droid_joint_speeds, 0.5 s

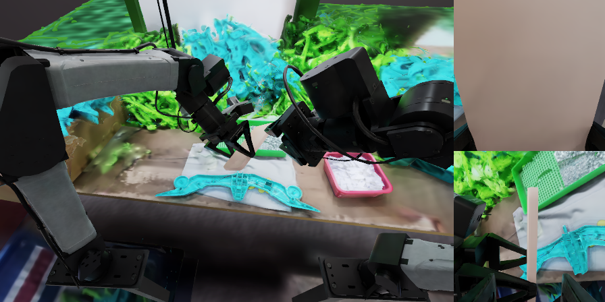R joints 53 60 58 -42 13 81, 213 -88 236, 60 42 -68, -31 -67 -68, 48. L joints -38 105 85 -59 44 -6, 226 -12 165, -31 -64 -70, -47 -54 70, 78. Camera -96 2 553, 64 3 -76, 4 -100 -1

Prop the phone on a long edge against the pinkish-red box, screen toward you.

[0.00, 0.00, 0.00, 0.00, 0.00, 0.00, 0.51, 0.00, 0.01, 0.00, 0.00, -0.01, 0.00, 0.33]
